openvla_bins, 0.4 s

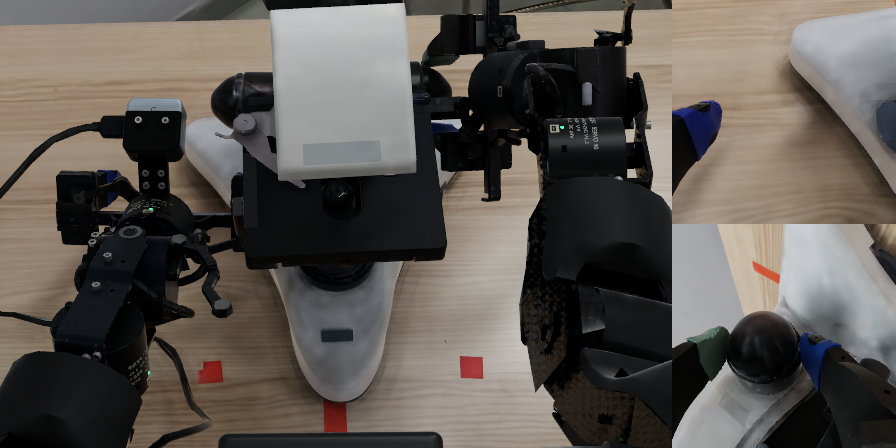R 82 -108 874, -40 -10 91, 3 99 12, 48. L -136 -35 908, 2 -36 93, 100 3 -1, 99. Camera 818, 0 -52 -85

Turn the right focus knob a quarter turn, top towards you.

128 129 128 160 126 129 86 128 128 128 128 128 127 255
